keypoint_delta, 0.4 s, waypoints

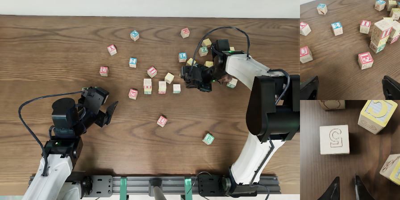R 177 753 328, -51 86 3, 3 -1 100, 16. L -137 651 227, 46 49 75, 85 2 -53, 68. Camera 787, 2 95 32, 100 -2 0

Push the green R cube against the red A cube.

R491513500504501501503502492 L497501498513497487511499500
